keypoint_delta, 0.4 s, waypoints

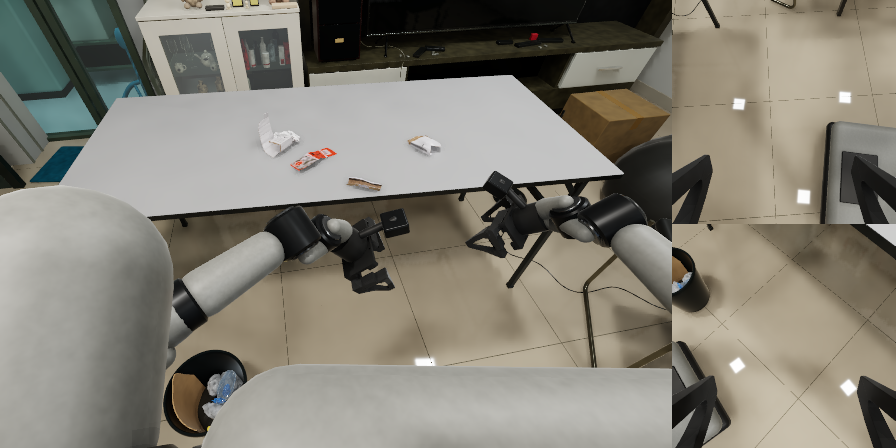R 309 535 476, -54 75 39, 59 0 81, 89. L 93 533 380, 66 75 8, 10 1 -99, 89. Base. Camera 667, 0 73 68, 100 0 0

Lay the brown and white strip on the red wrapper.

R500500500503500504497500496 L500500500500499499501499499 B510499509
